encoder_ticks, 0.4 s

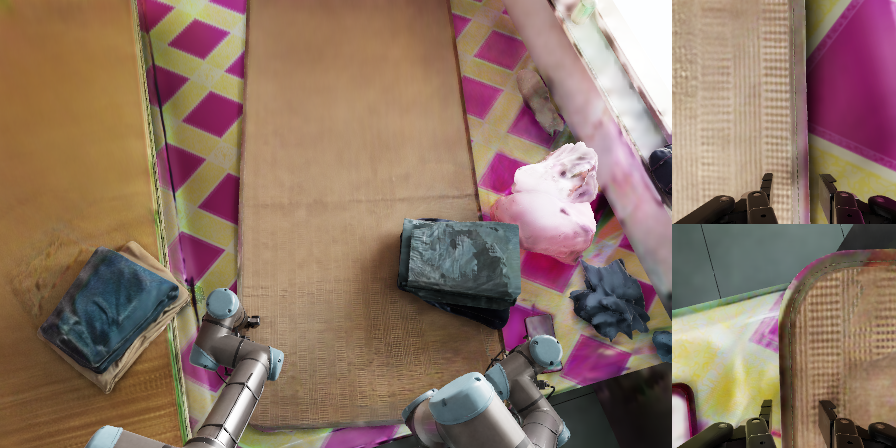R joints 16 -91 148 -147 -90 -59, 211 -588 25, 0 0 -100, 26 97 0, 41. L joints 57 -63 109 -136 -90 -18, 545 130 25, 1 0 -100, 26 97 0, 41. Camera 174 -13 1632, 35 -13 -93, -29 -96 3
2229,1011,3735,371,1024,1379,41,2692,1332,3289,496,1024,1840,41

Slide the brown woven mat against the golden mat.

2233,1030,3733,355,1019,1377,42,2690,1339,3284,499,1021,1837,41
